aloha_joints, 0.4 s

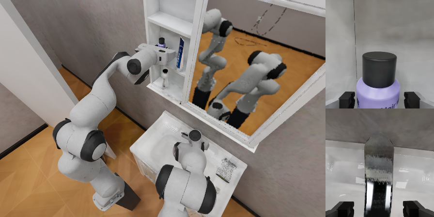R joints 14 21 1 -129 -17 169 69, 580 -52 141, 34 4 -94, 12 -99 1, 54. L joints -6 -5 17 -102 29 173 15, 658 329 717, 94 24 -23, 25 -97 4, 56. Camera 49 -179 1224, 46 38 -81, 63 -77 0
[-0.099, -0.096, 0.291, -1.786, 0.500, 3.013, 0.265, 0.71, 0.241, 0.362, 0.018, -2.250, -0.296, 2.946, 1.202, 0.69]

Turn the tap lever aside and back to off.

[-0.077, -0.242, 0.252, -1.903, 0.587, 2.979, 0.207, 0.71, 0.244, 0.371, 0.015, -2.244, -0.297, 2.950, 1.212, 0.28]
